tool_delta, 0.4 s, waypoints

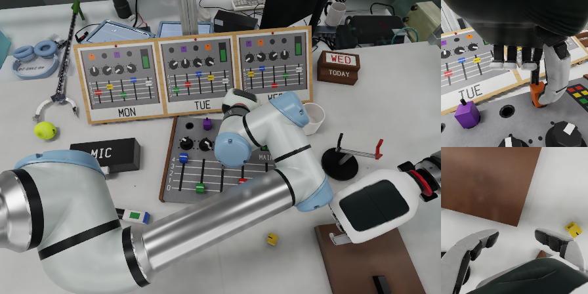R 307 629 89, 0 100 0, -93 0 -37, 46, tips 29 101 207, 30 160 208, 11 102 144, -14 105 142, -31 108 141. L 81 713 453, 0 100 1, 7 -1 100, 25, tips -29 99 211, -31 139 211, -14 98 148, 10 103 143, 26 109 141. Camera 779, 0 89 46, 100 0 0

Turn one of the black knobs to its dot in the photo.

R500500500500500500507t500500500i500500500 L499499501500500500528t498495503i498513503l500500500
